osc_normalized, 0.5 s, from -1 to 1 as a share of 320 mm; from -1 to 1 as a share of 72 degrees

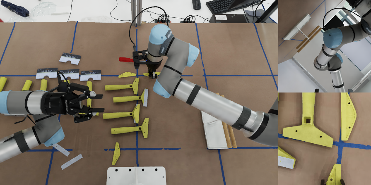R 586 -76 38, 0 3 -100, 99 11 0, 28. L 339 122 298, -1 -100 0, 71 0 71, 48. Camera 188 6 779, 36 -2 -93, -2 -100 2

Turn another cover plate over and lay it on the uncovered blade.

[-0.282, 0.147, 0.221, 0.388, -0.075, 0.157, 0.99, 0.000, 0.000, 0.000, 0.000, 0.000, 0.000, -0.10]
